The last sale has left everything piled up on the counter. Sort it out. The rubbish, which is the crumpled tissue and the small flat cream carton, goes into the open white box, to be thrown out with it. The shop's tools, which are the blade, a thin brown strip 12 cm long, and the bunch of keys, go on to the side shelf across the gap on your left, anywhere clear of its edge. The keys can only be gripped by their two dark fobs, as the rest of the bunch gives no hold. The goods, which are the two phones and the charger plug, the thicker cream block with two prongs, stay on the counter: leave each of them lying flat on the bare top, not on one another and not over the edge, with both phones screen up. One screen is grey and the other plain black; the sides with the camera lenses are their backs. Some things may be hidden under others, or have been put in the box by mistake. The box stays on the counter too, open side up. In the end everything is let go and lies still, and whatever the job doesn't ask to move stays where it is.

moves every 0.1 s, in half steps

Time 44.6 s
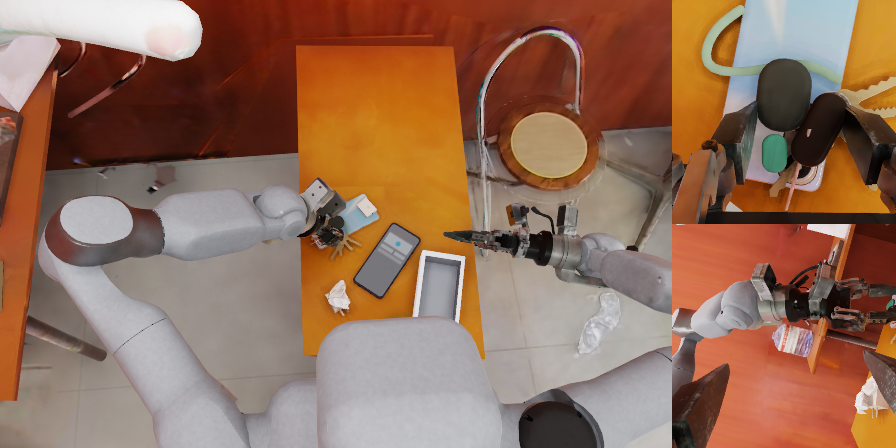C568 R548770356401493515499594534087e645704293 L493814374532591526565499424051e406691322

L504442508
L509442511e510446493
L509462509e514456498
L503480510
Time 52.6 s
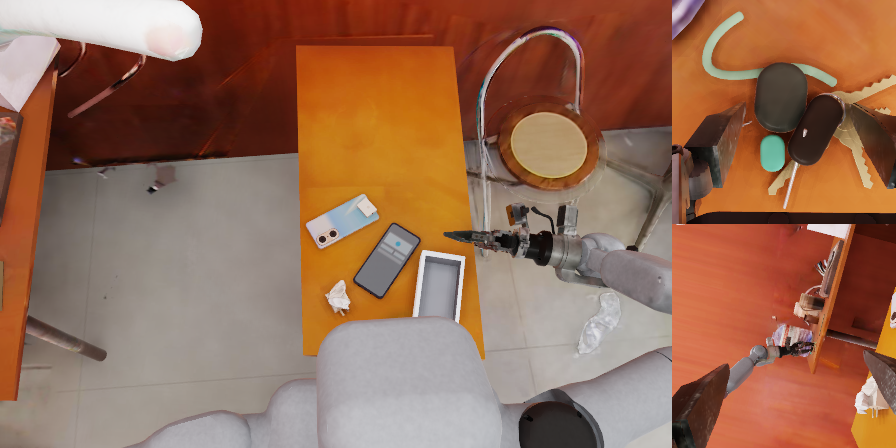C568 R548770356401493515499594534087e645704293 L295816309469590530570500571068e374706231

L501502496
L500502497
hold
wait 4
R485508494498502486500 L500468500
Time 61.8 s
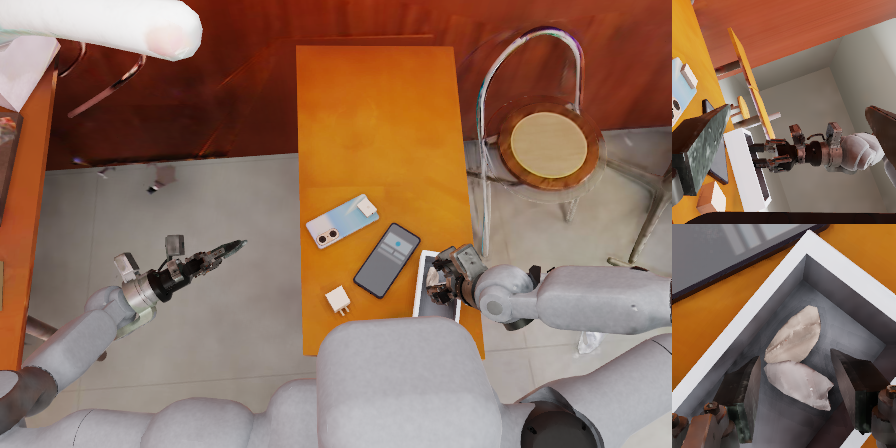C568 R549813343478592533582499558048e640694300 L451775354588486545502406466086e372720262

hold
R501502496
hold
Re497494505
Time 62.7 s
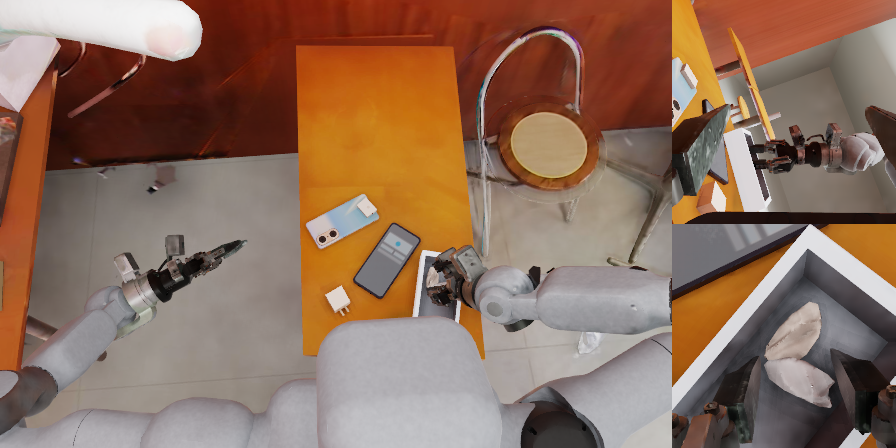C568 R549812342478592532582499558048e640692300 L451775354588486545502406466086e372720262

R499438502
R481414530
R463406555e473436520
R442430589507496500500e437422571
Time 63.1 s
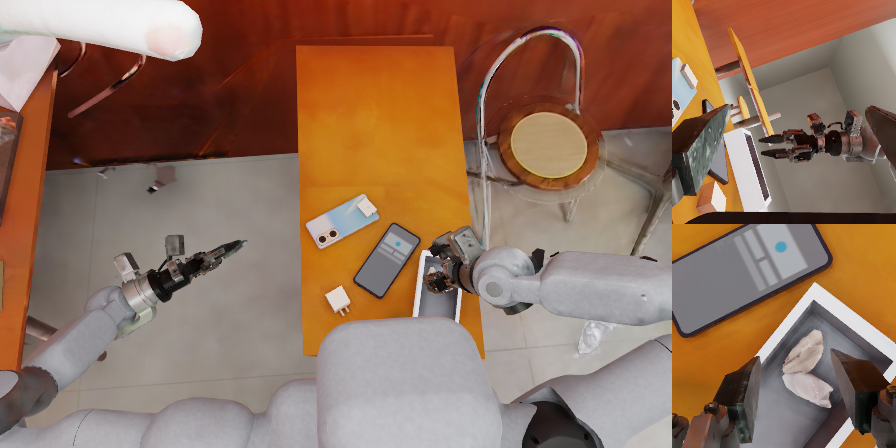C568 R543798347477592531582501557048e638685301 L451775354588486545502406466086e372720262

R429460609507494500500
R424484613506496499500
R421494611504496501500
R419502607503496500505e398474584
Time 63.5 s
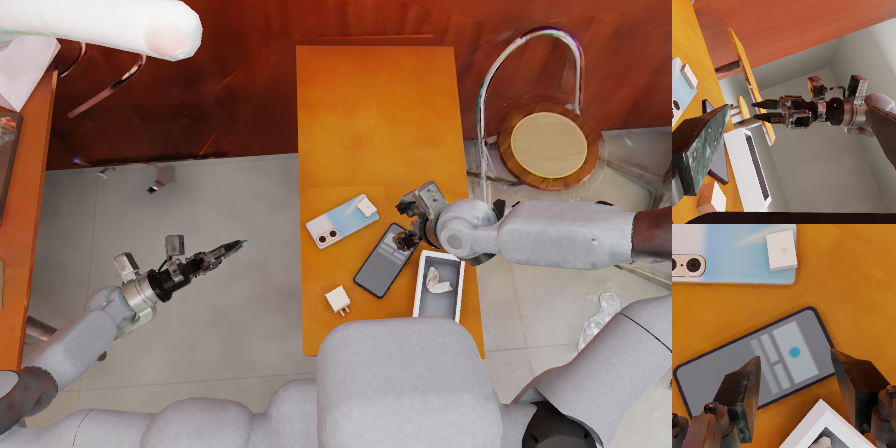C568 R528794368475591532580500560049e621678318 L451775354588486545502406466086e372720262

R420508608503496500505e392478578
R429520602504496501505
R439534592
R461544558
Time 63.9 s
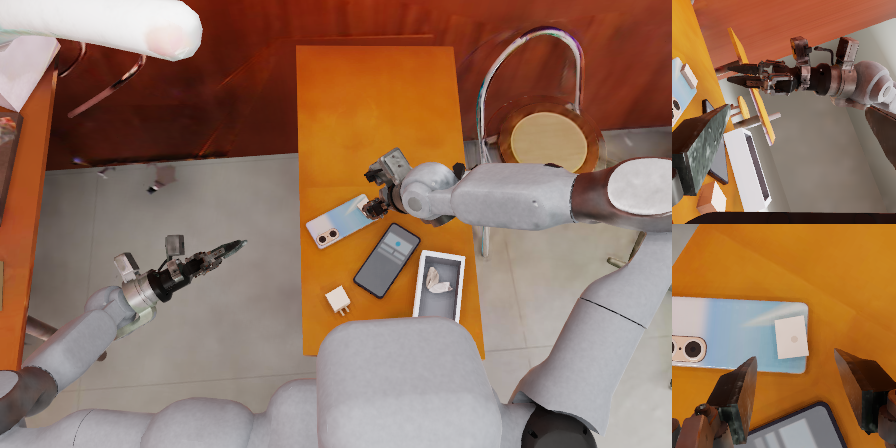C568 R514799386474591533579500562053e604677331 L451775354588486545502406466086e372720262

R477546533e449514530
R491530513e470502515
R503512507
R504502505
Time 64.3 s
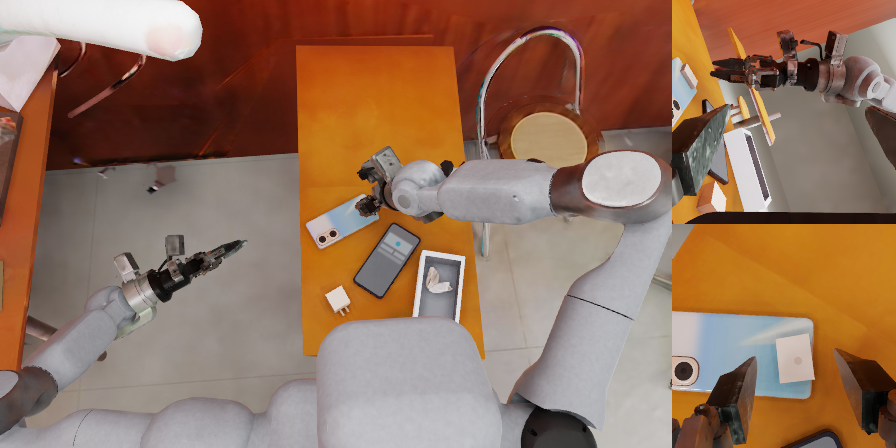C568 R512803389474591533579500562053e598679334 L451775354588486545502406466086e372720262

hold
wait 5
R498526499500498500500
R496550499
R498556496
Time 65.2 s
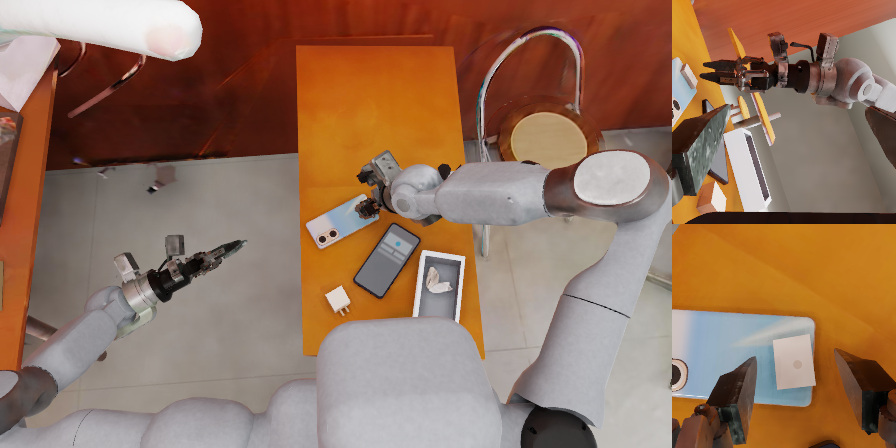C568 R512809389474590534578500562053e597682336 L451775354588486545502406466086e372720262

R500546497
R500530500
R501520498
R500508500500498500460
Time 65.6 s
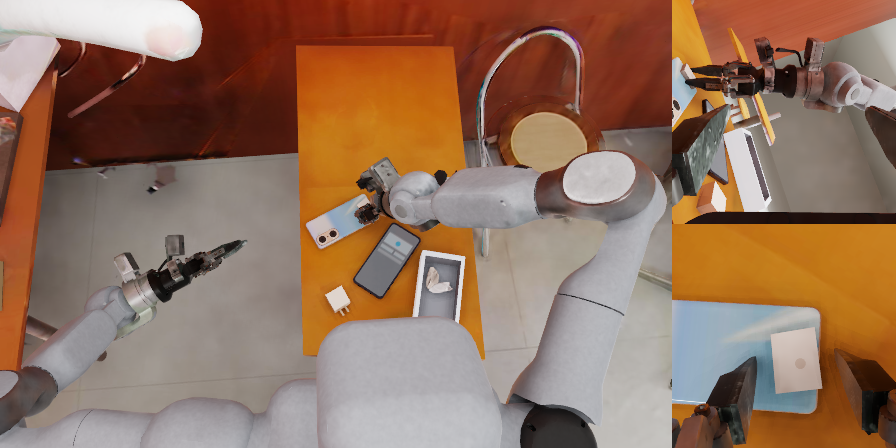C568 R511815389474591533578500563049e595686338 L451775354588486545502406466086e372720262

R500504500500498500460
R502500501501500498460
R500500500500500500473
R500500500500500500473
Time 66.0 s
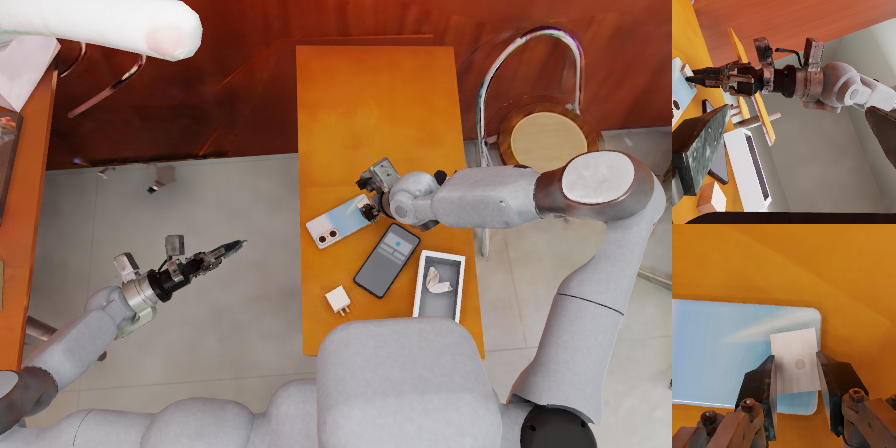C568 R511815389474591533578500563028e595685337 L451775354588486545502406466086e372720262

R500500500500500500473
R502478501
R502454501
R499442504
R497446505
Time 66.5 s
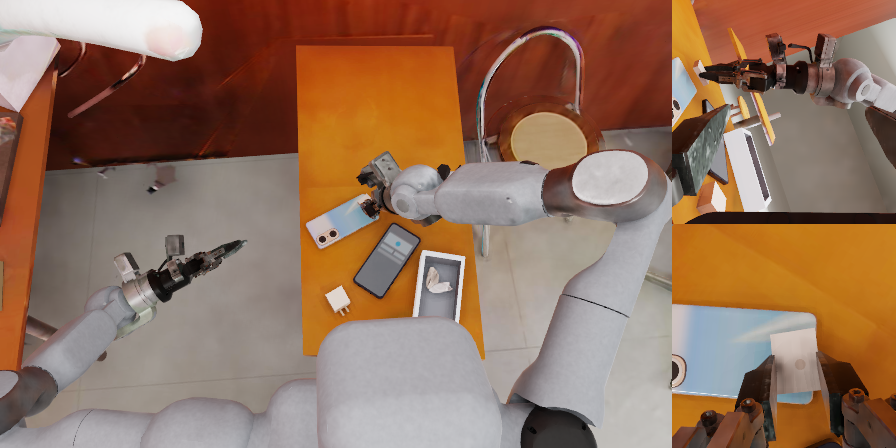C568 R512808388474591533578500563028e597682336 L451775354588486545502406466086e372720262

R499470502
R498486503e495484497
Re493490500
hold
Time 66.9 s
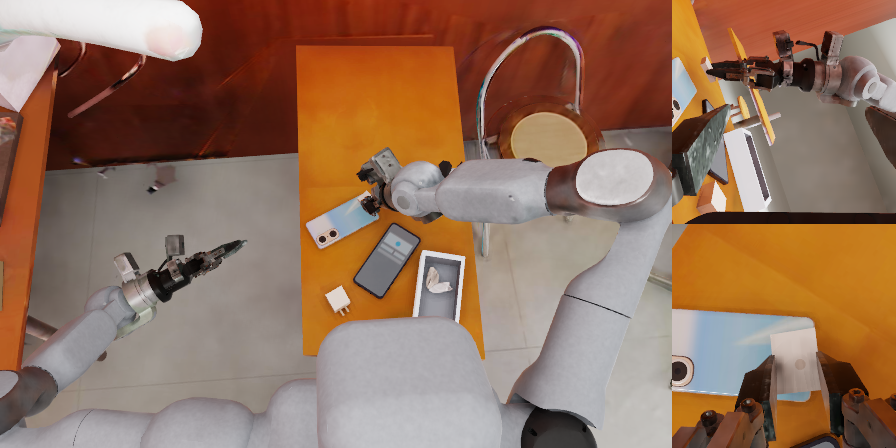C568 R512805389474591533578500563028e597679335 L451775354588486545502406466086e372720262

hold
hold
R504476488500496500490
R509454477500494500490
R529448449502482501490
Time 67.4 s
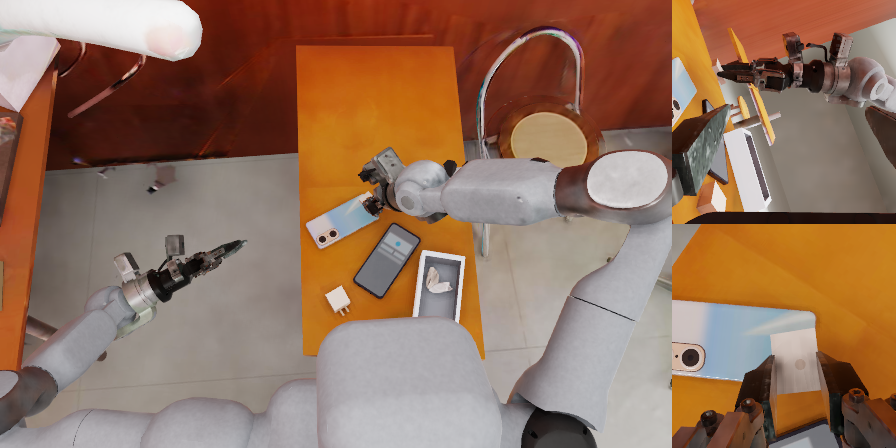C568 R513800385472590532575499566028e600675331 L451775354588486545502406466086e372720262

R544454421502472501490
R558472401498470499490e564450435
R558482399498470499490e557452435
R561492398498470499490
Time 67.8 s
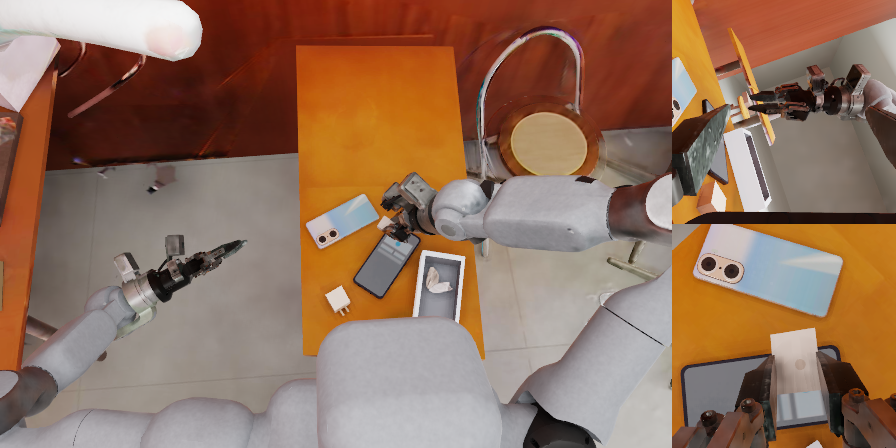C568 R523794366466590525557499582028e613667319 L451775354588486545502406466086e372720262

R560496395500470500490
R558500394500470500490
R557500393497470500490e551478426
R557502396497470500490e542476424
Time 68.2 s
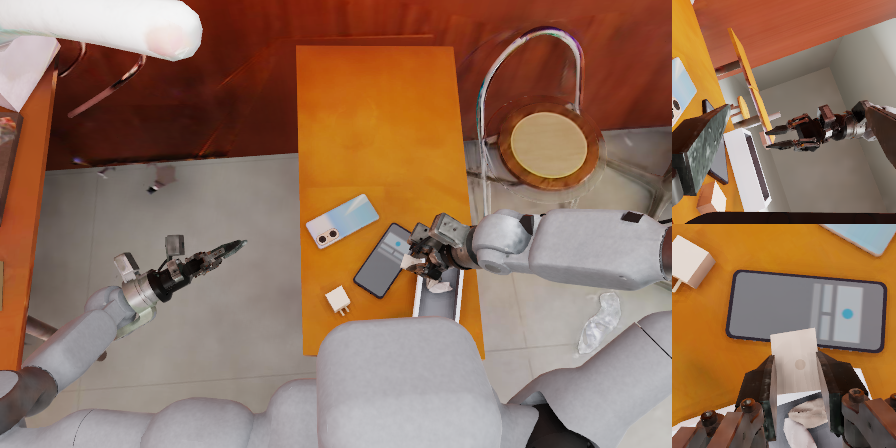C568 R534794345460590516536499593028e625664305 L451775354588486545502406466086e372720262

R559504400498470499490
R557518400497472500490
R554528404499472502490
R535560437497484500490
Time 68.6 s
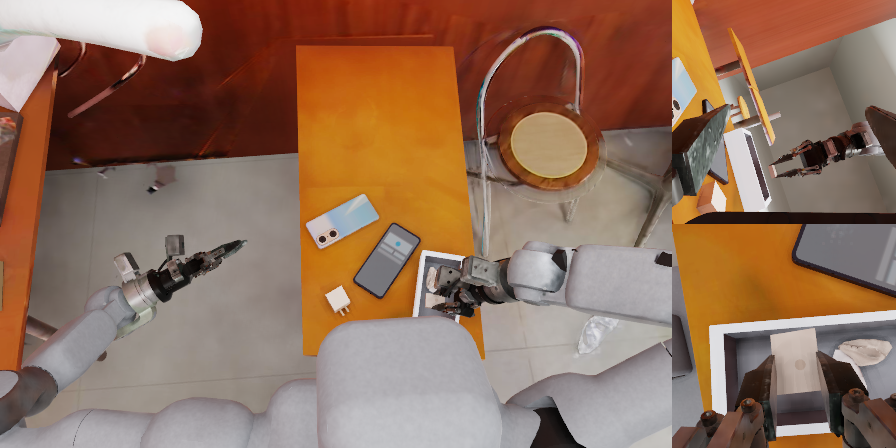C568 R545799327458590508515498599028e633664293 L451775354588486545502406466086e372720262

R515584469
R508580486
R503560490
R501538498
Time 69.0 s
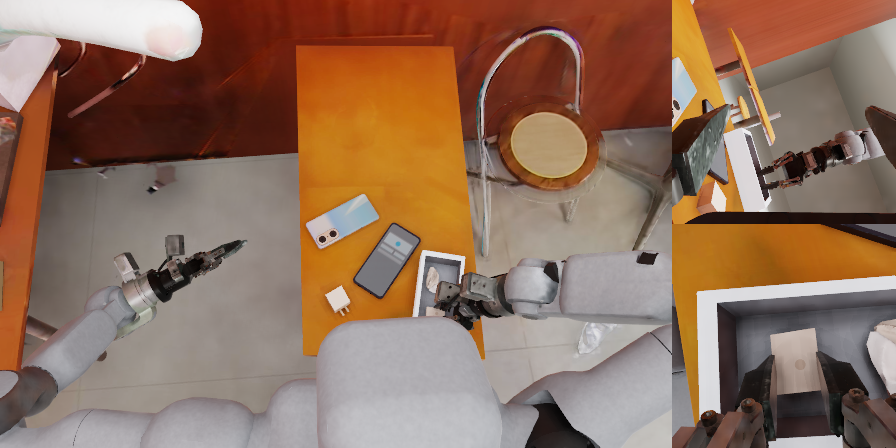C568 R546812324458590506514500599028e633672301 L451775354588486545502406466086e372720262

R501524498
R502512501500498500514
R500504503500498500508
R500502503501500498506
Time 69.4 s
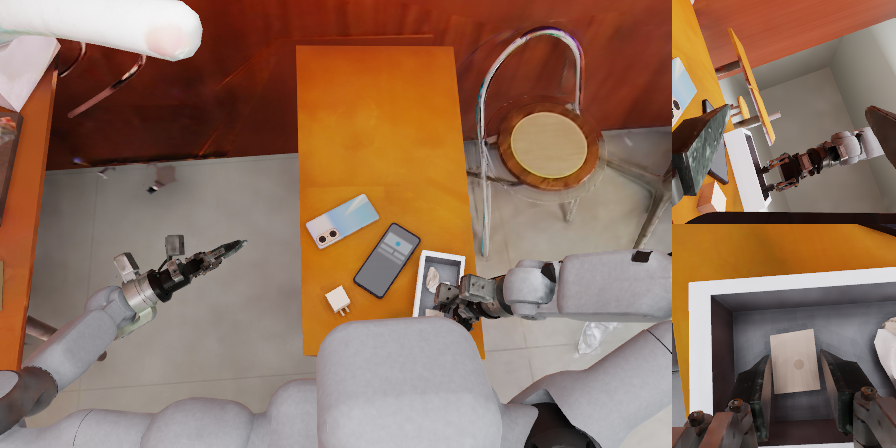C568 R546814324458591506514500599035e632674303 L451775354588486545502406466086e372720262

hold
hold
hold
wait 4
R500466500
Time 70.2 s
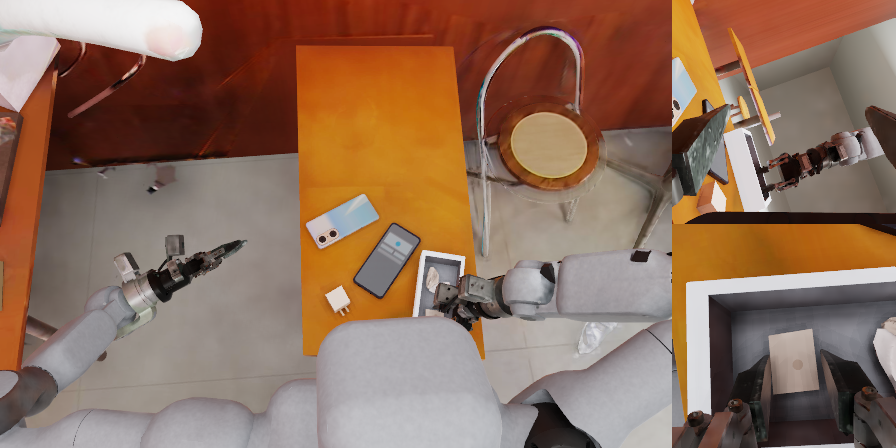C568 R547813324459591506514500599035e632672302 L451775354588486545502406466086e372720262

R500432500
R480408528503492502505
R462402554503486502505
R440430590504476501514
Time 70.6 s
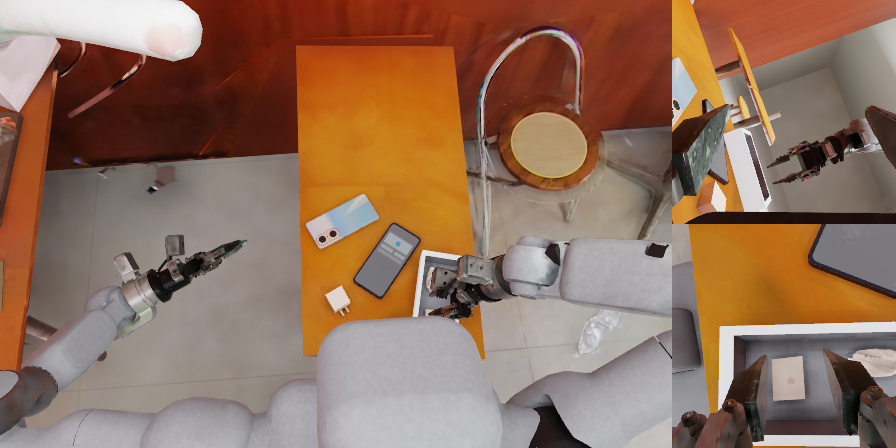C568 R541797329457590502507501600040e628663299 L451775354588486545502406466086e372720262

R425460611506470499512
R416484617503468500518
R413494615503466500513
R415500616503468500518
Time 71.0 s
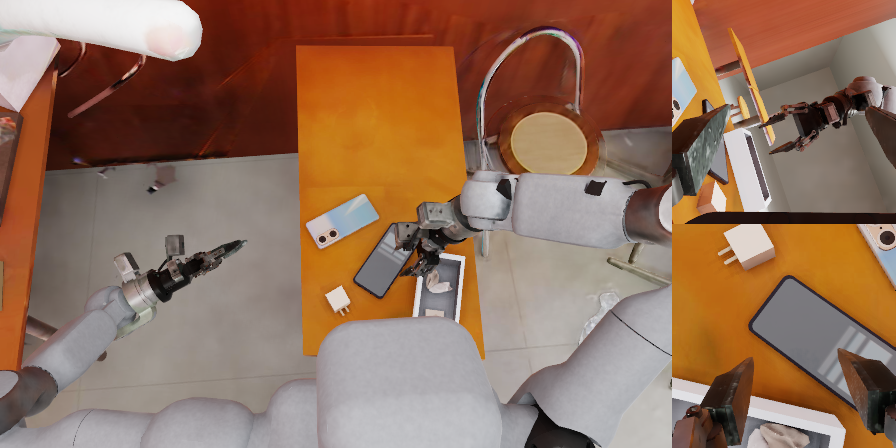C568 R525793350458590493483500599060e610662318 L451775354588486545502406466086e372720262

R415502616502468501512
R416510617502468501518
R416518617503470500513
R423538605503474500515
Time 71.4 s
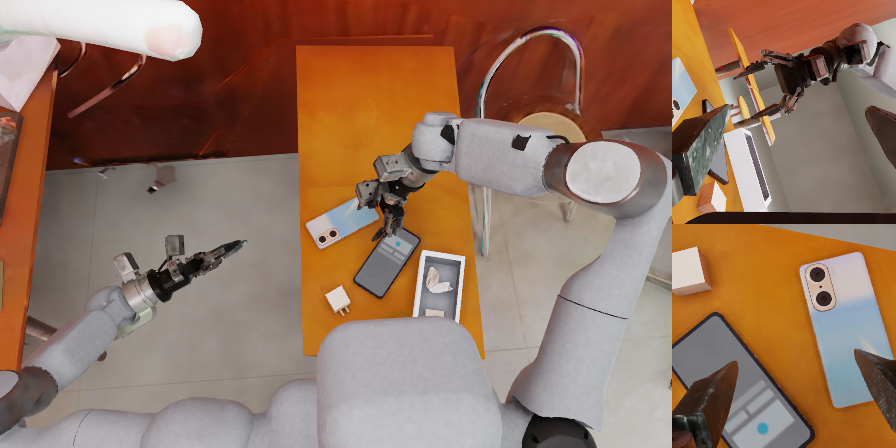C568 R508796372460590483461500592079e589670334 L451775354588486545502406466086e372720262

R431552593503476500510
R460560560500486500507
R478558534500494500500e479574526
R496536512e502546514
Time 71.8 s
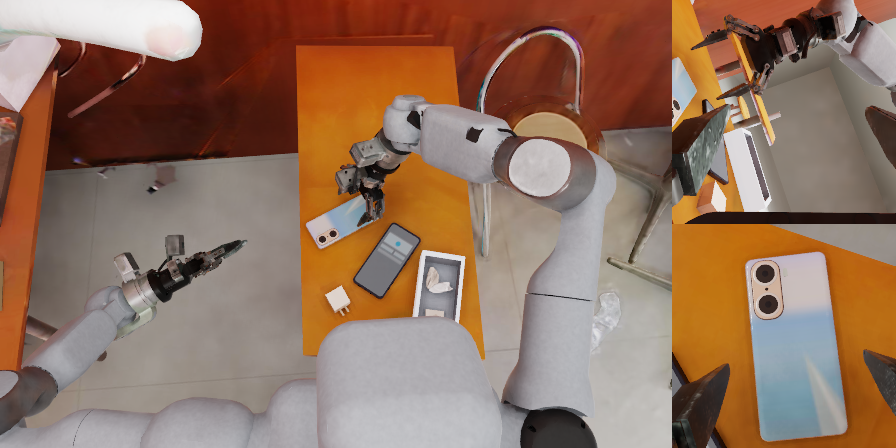C568 R500806382463591480452500588087e577683342 L451775354588486545502406466086e372720262

R496510502
R502498504
R504498505
R502498504
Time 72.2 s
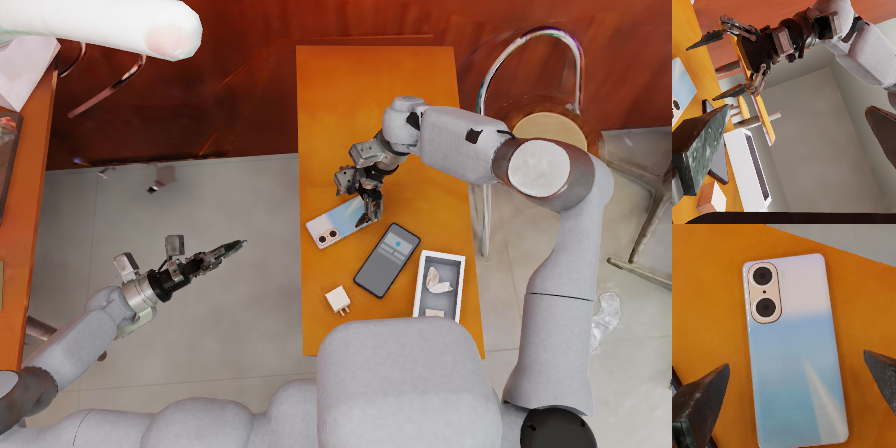C568 R500807382462590480452500588087e577685342 L451775354588486545502406466086e372720262

hold
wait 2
R503524500
R501548498
R501556496
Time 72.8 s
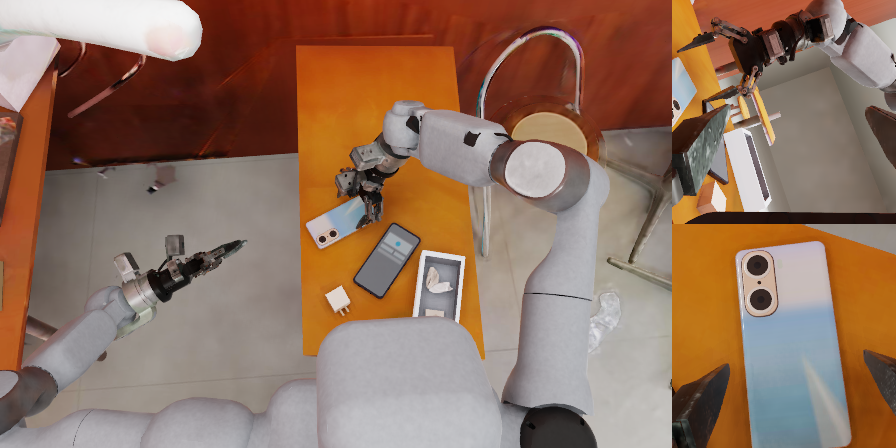C568 R500812382462590480452500588087e577688343 L451775354588486545502406466086e372720262

R499548494
R500530500e512534504
R501522498e518530503
R494508498499502502460
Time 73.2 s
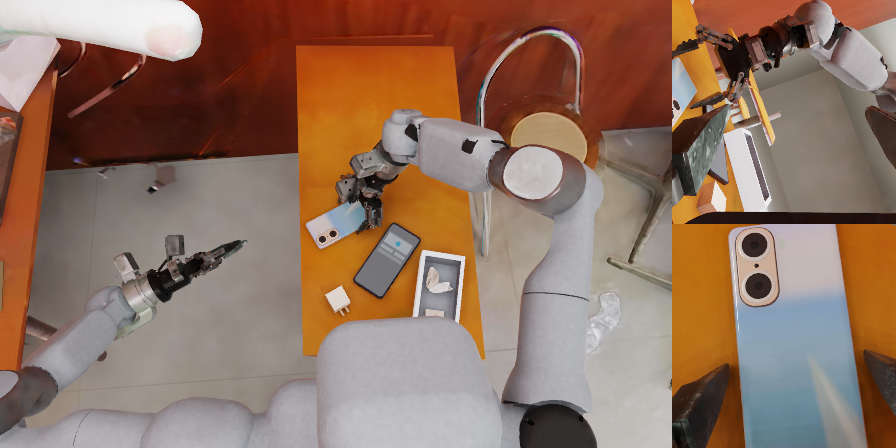C568 R500818382462591480452500588083e578694344 L451775354588486545502406466086e372720262

R497502498500500500460
R500502497500500500460
R501504496500500500460
R501504496500500500460
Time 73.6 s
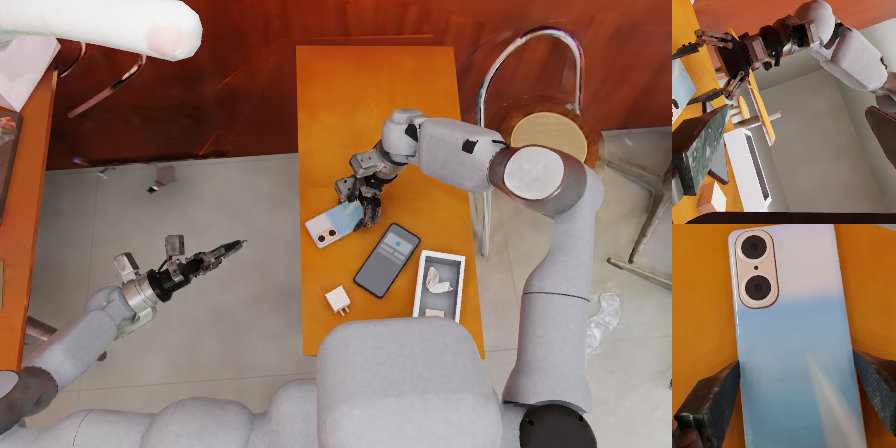C568 R500818382462590480453499588073e578694344 L451775354588486545502406466086e372720262

R501504496500500500460
R502480497
R502458497
R500444503
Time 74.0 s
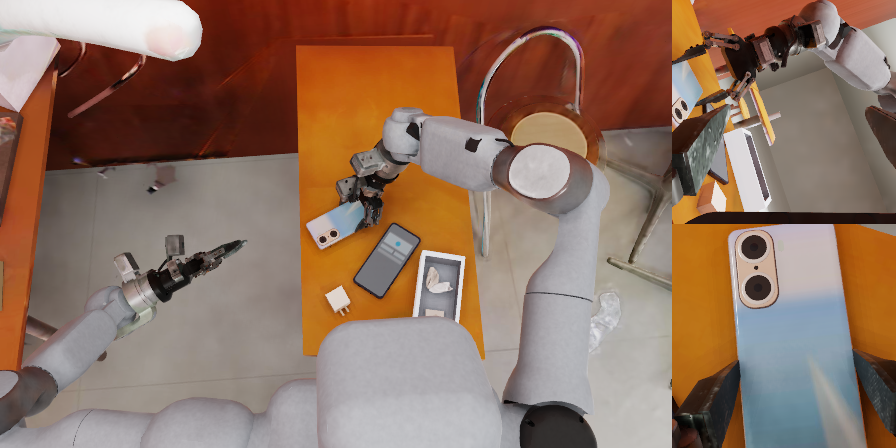C568 R501814381463591480452500588073e579692343 L451775354588486545502406466086e372720262

R495444507
R495466504e513492495
R495484504e510504500
R494496501
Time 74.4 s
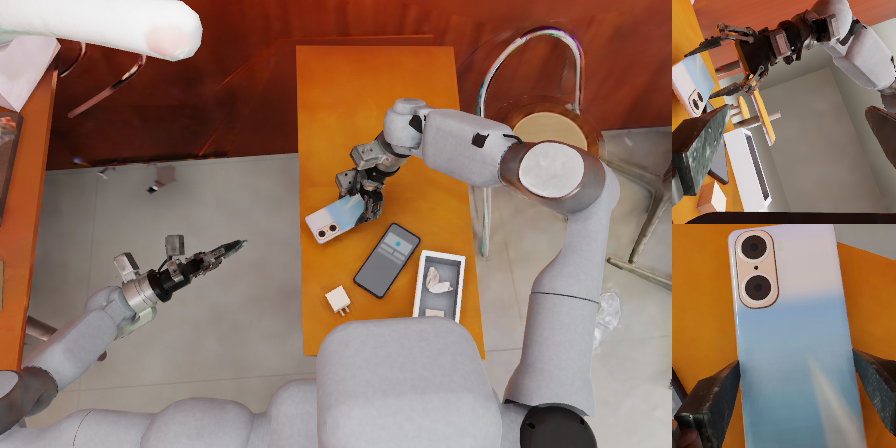C568 R501808382462591480452499588073e581689342 L451775354588486545502406466086e372720262

R497498500
hold
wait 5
R501482498489508505490
R502466494481518509490
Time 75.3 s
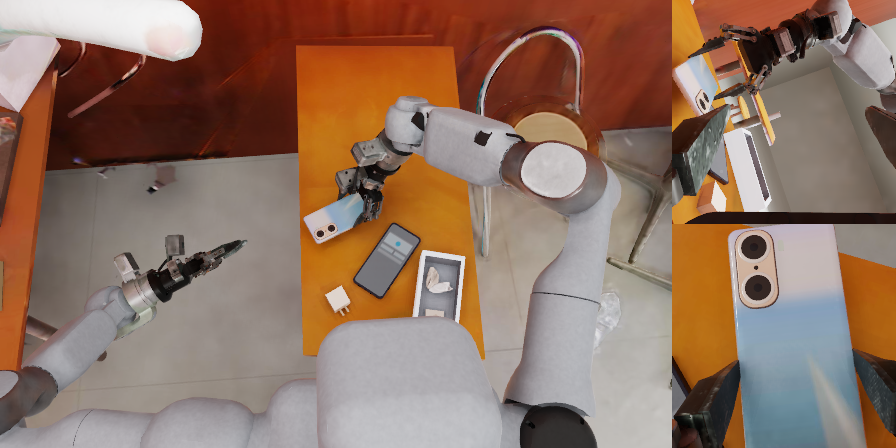C568 R500805381459588477456503590073e583690342 L451775354588486545502406466086e372720262

R507468497474530516490
R508474489463536520490
R511482488460538521490
R508482489460538521490
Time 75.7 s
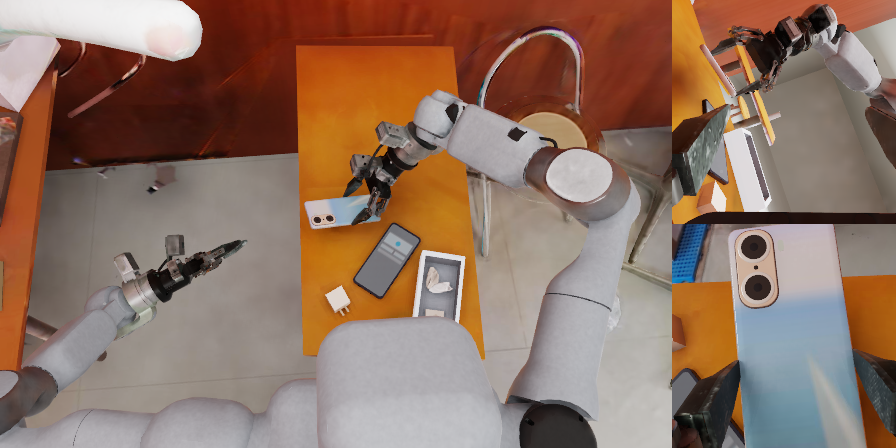C568 R500799379440574469478522595073e593696340 L451775354588486545502406466086e372720262

R508482489460538521490
R509484487460538521490
R510484485460538521490
R508482481460538521490
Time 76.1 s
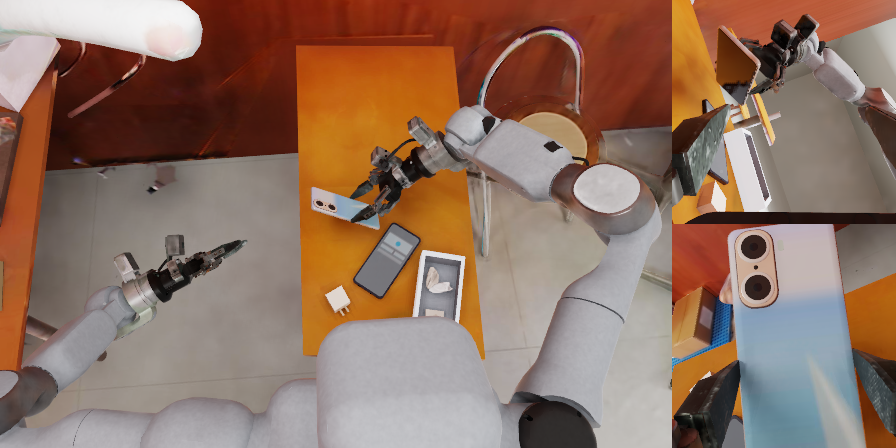C568 R502793377421554471499547588073e604703336 L451775354588486545502406466086e372720262

R507482480460536521490
R507482480459536522490
R507484480459538522490
R508484479460536521490
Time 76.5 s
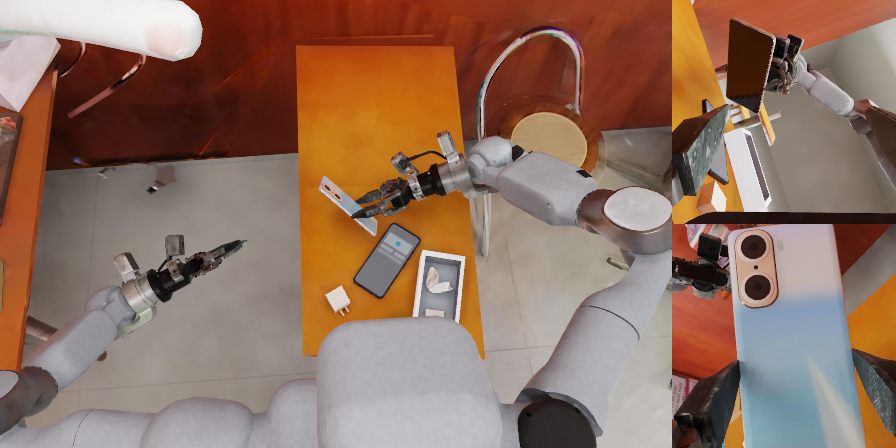C568 R503788375407533483512571570073e616710329 L451775354588486545502406466086e372720262

R506482477459536522490e548514463
R505482479459536522490e543508464
R507488473459534520490 L528502520488500499500
R507486473460536521490 L555504540480500498500
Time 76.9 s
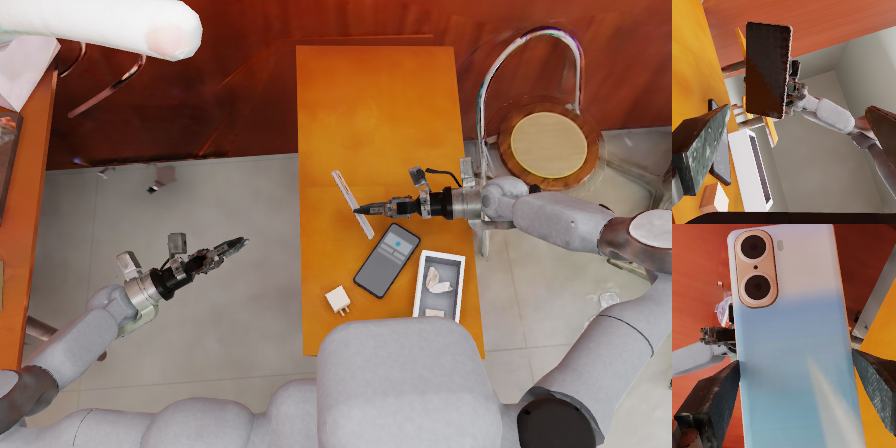C568 R504783374401515503515589543073e625712321 L453777357588489547503404472086e372721263

R506482475459536522490 L594494555475502497500
R504478474459534522490e530496468 L614496564470502498500
R501480474462532522490e522490476 L627490559472502495500
R501484471464530519490 L630492552475502494500
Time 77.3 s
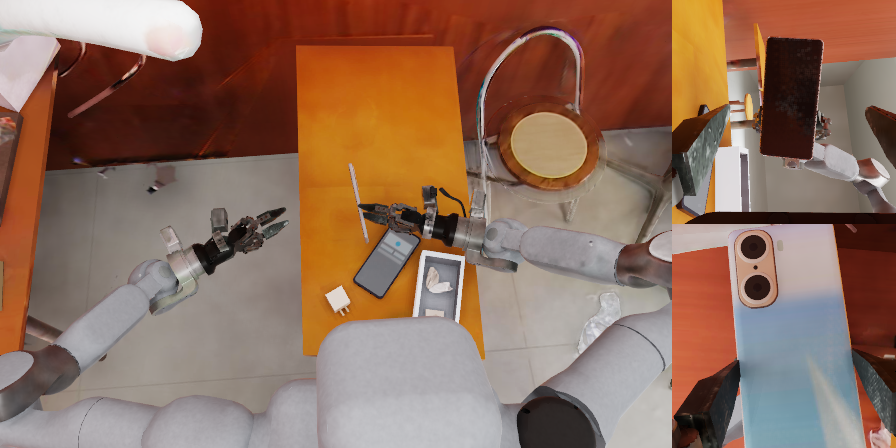C568 R506779372404503528507599513073e631713314 L475778370587499549502400494086e375725271

R501488474471524516490 L628492535482504497500
R500490476476516513490 L620490525490504497500
R498494486488508506490e501492498 L595490512
R495496489e494488508 L575492502
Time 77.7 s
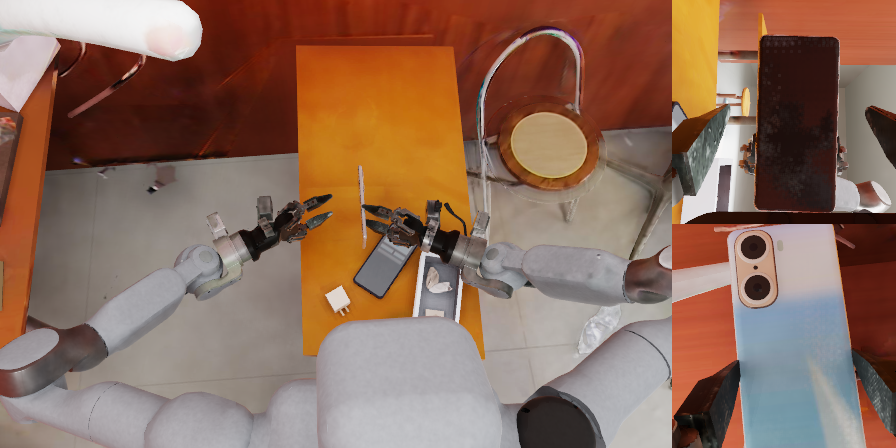C568 R507777370408501538501600500073e634713311 L496778375588501548501400501086e378732280

R493500493 L536496501
R495500494 L516496499
R496500495
R498500496
R498500496
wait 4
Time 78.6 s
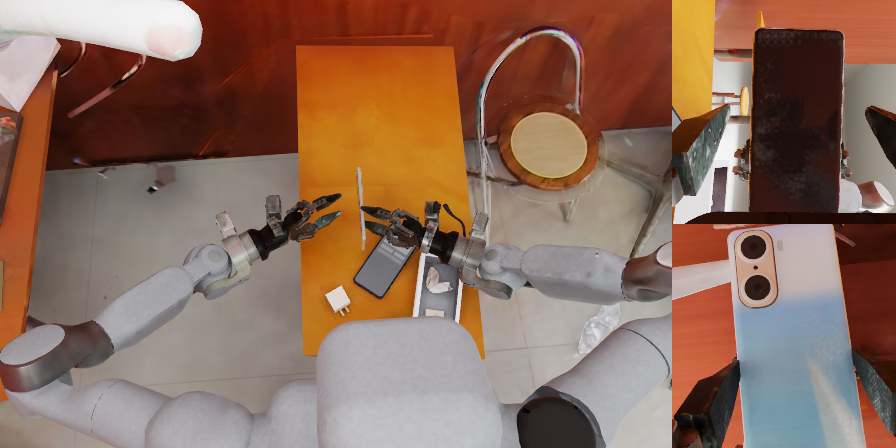C568 R506777369407500538501600500073e634712312 L499777375588501548501400501086e380733282

hold
L522498504503500500500
L543498506
L548500502
L537500500
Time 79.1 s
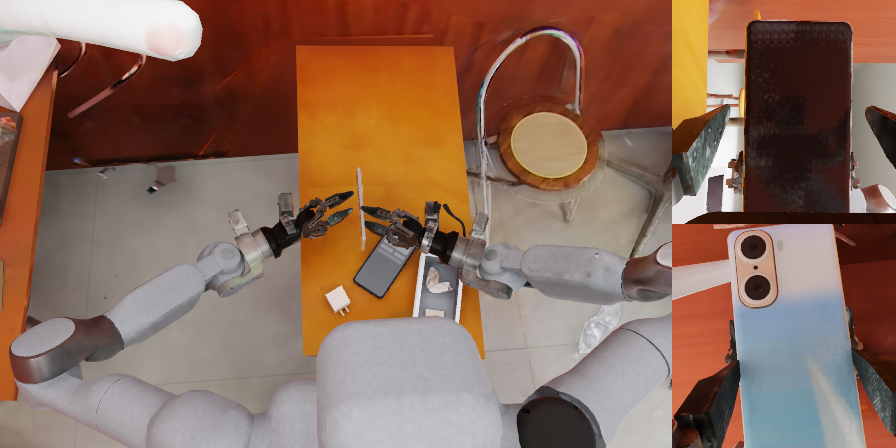C568 R506777369407500538501600500073e634712312 L506777377588500548501400499086e382736285

L526500499
L518500496
L510500497500500500460
L504500498500500500460
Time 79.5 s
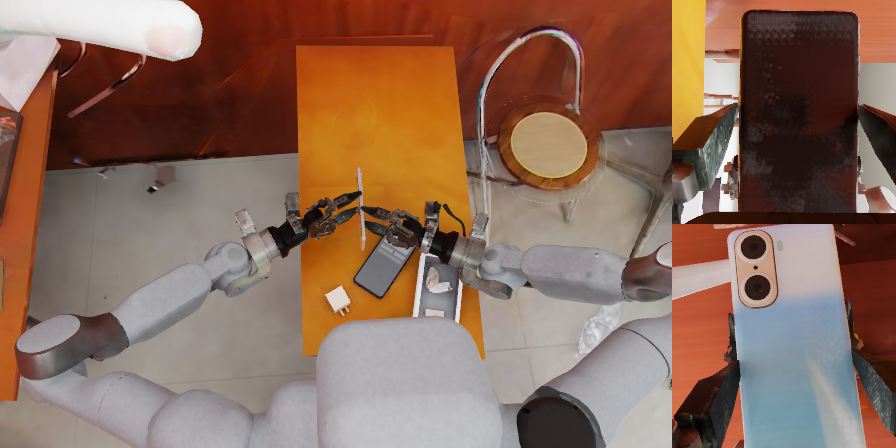C568 R506777369407500538500600500073e634712312 L509777377588500548500400499075e383737287

L501500498500500500460
L502500497500500500460
L502500497500502500460
L501500498500502500460
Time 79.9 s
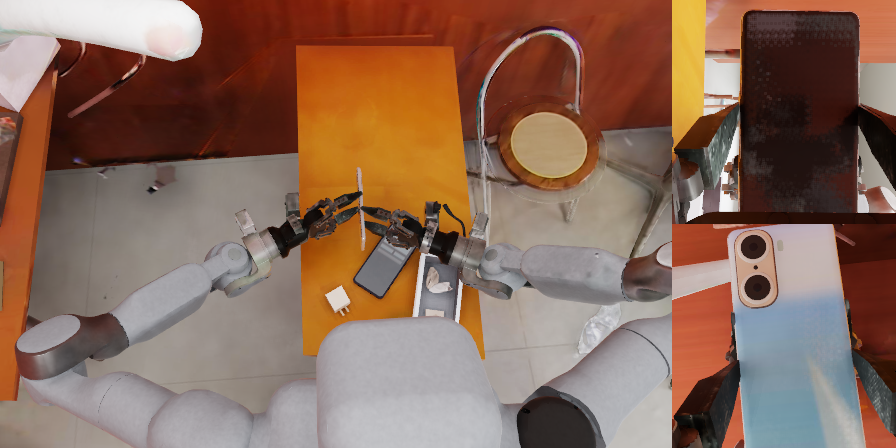C568 R506777369407500538500600500073e634712312 L509777377588500548500400499074e383737287

hold
hold
hold
hold
R500500500500500500516
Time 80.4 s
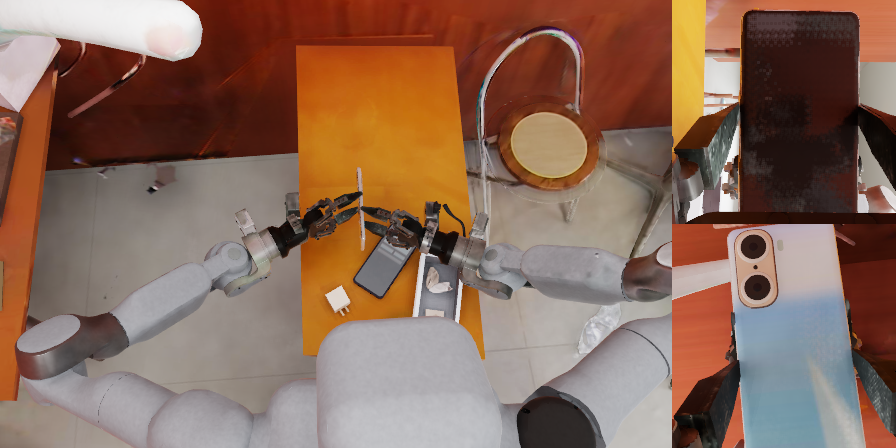C568 R506777369407500538500600500074e634712312 L509777377588500548501400499074e383737287

R500500500500500500516
R500500500500500500513
R500500500500500500506
hold
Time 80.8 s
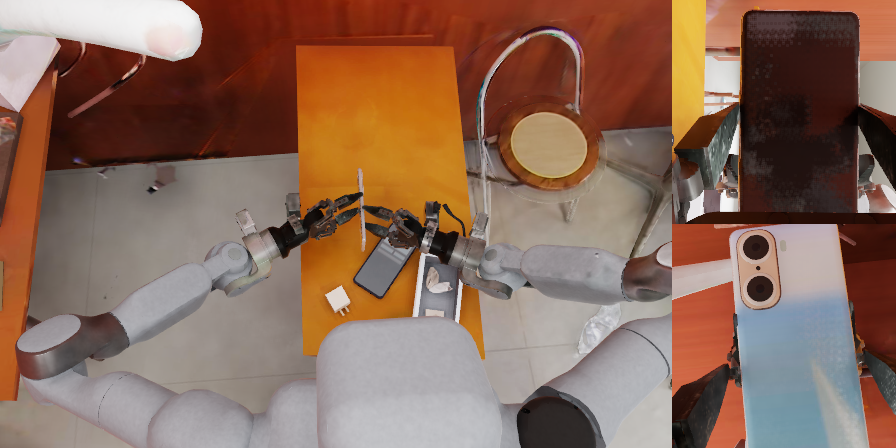C568 R506777369407500538500600500087e634712311 L509777376588500547501400499074e383737287

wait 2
R528500503
R554500504
R592506512 L484506501503502512490
R612506512 L470514503506504526490
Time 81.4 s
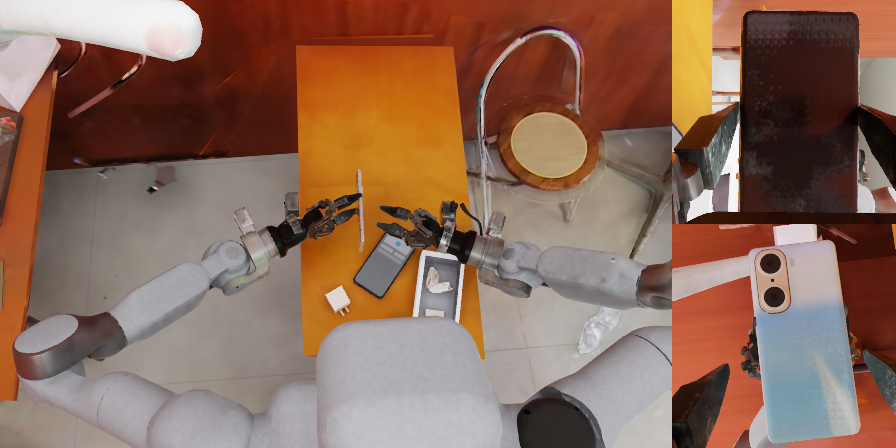C568 R517776369407499536499600500087e638710306 L507779377588505546507400498074e382735287

R614506515 L476520510507508542490
R606504514e525478459 L496524509509512553490
R581504511e514480473 L503520510512514555490
R563506511 L503522510512514555490
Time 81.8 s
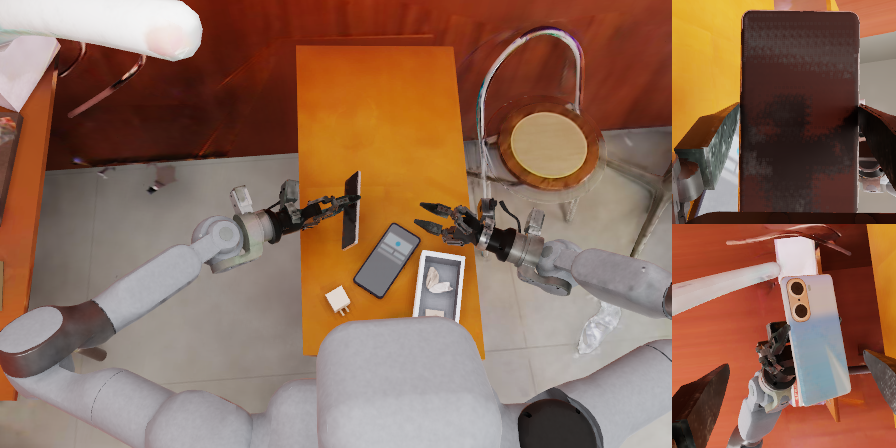C568 R535776370407500537500600500087e642707298 L504786379583537541544411490074e381727289

R534504504 L505524511509514556490
R517504504 L509522509510516554490
R504502501 L505522511512516555490
L503526510511514557490
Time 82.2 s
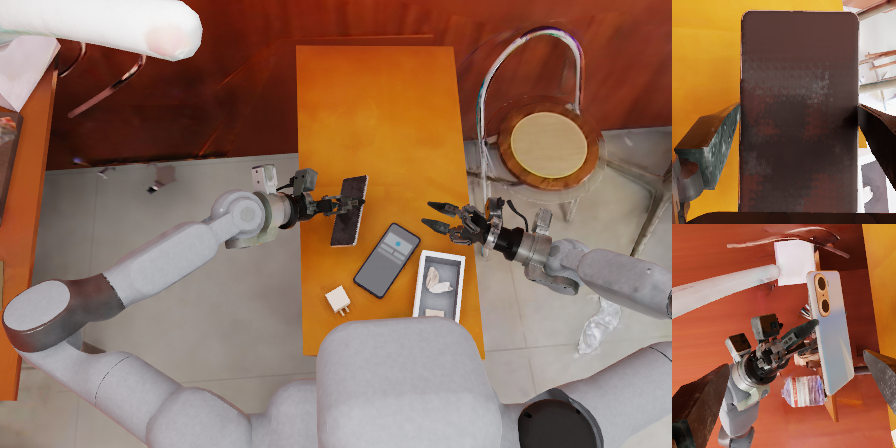C568 R538777371407500537500600500087e643706297 L504793381565566537575437479074e386722300

L506524509511514557490
R504502501 L506524509511516557490e555454584
L505528511511516557490e566448587
L497532515511514557490
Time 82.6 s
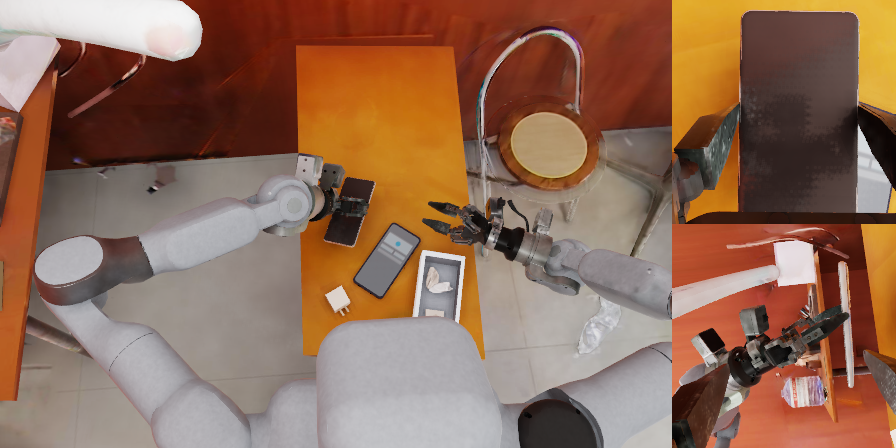C568 R538777371407500538500600500087e643706296 L504799383537585537591475467074e397715316

L498560513510512551490
L499584512509510546490
L495584504503504527490e563496545
L496568499499500509490e534494522
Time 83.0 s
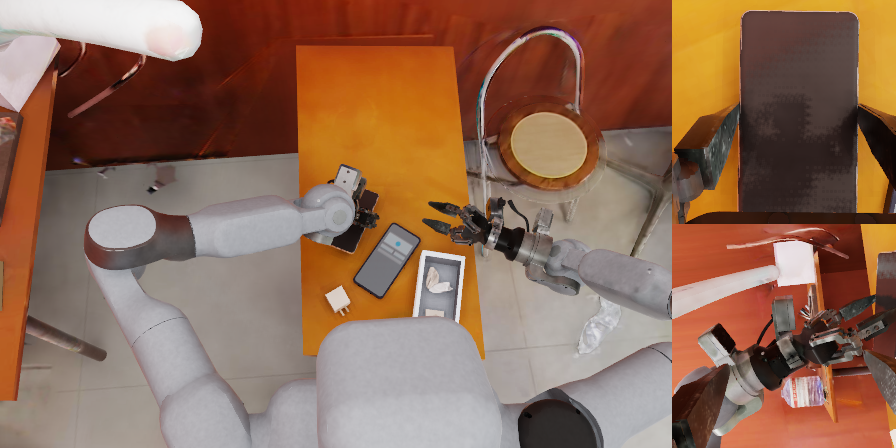C568 R538777371407500538500600500087e643706296 L505813384517590539592499461074e411713327

L488542506
L495526504
L500514500502500501515
L498506499502500501515
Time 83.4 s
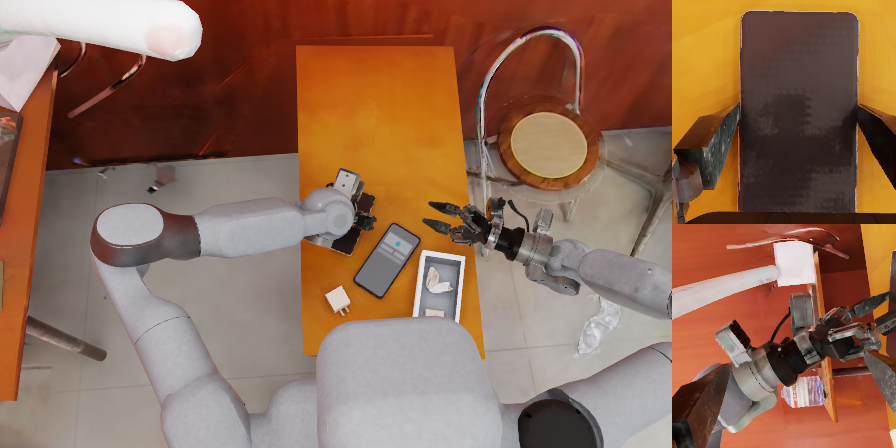C568 R538777371407500538500600500087e643706296 L504817385516590540592500462078e413714328

L498502499500502500513
L498502499500502500505
L494502501e503492502
L494502501e503492502
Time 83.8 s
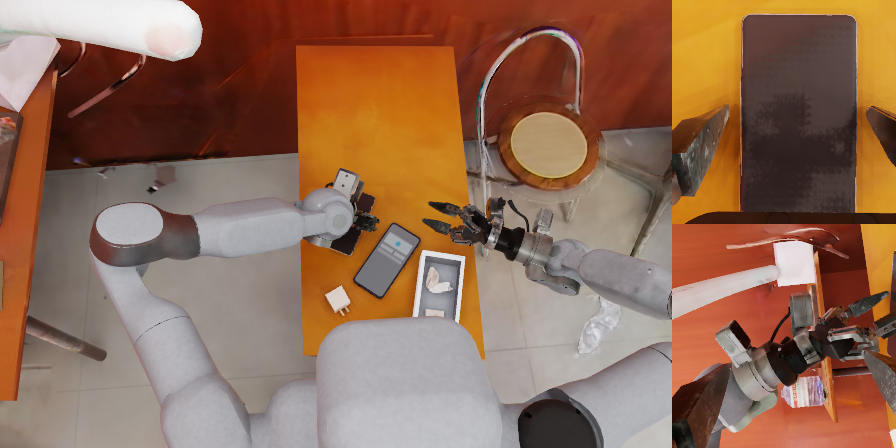C568 R538777371407500538500600500087e643706296 L504817385517590540592500461087e412713328

hold
hold
hold
hold
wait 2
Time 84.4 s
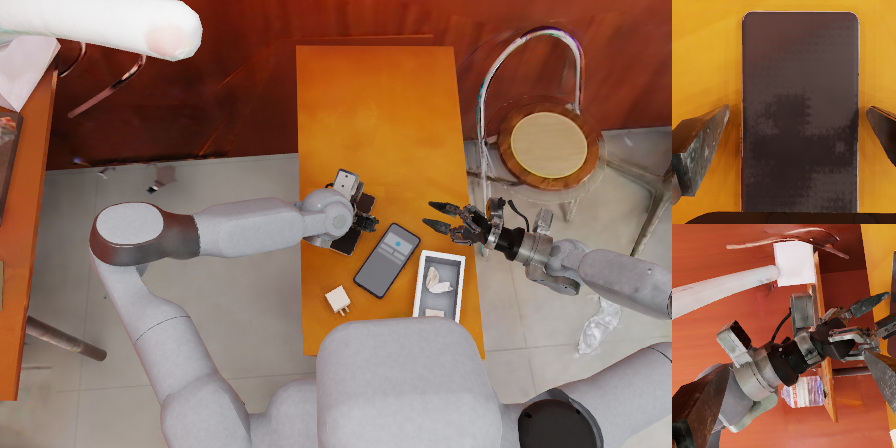C568 R538777371407500538500600500087e643706296 L504818385517590540592500461087e412712328

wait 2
L502472501
L502446501
L500416507
L497406505e493432495
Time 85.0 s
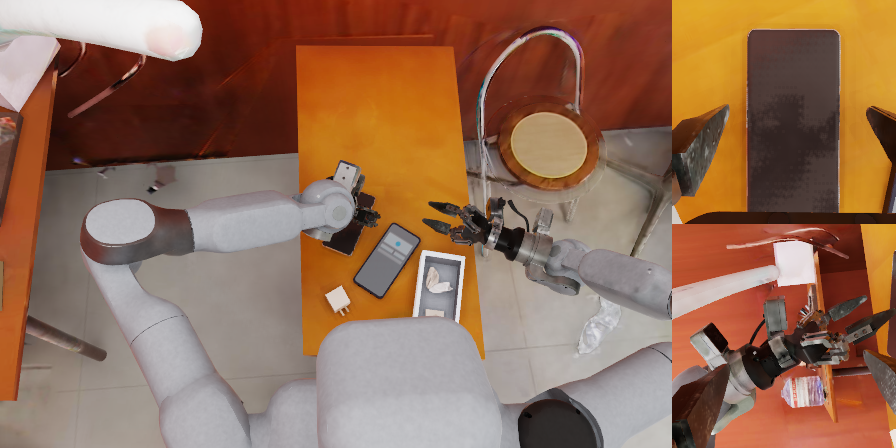C568 R538777371407500538500600500087e643706296 L504806384517591539592500461087e411707328

L498420506e498434496
L497438508
L494474501
L495490504
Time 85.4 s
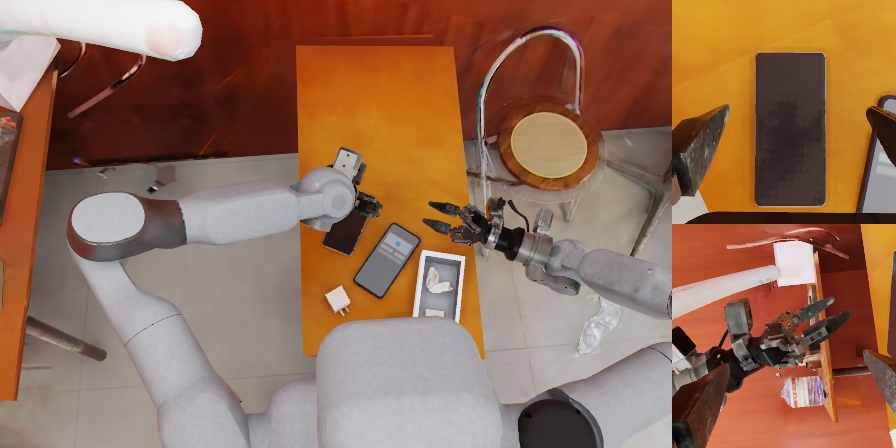C568 R538777371407500538500600500087e643706296 L504796385517590540592500461087e411698327

L496498502
L496500502
L496500502
hold
hold
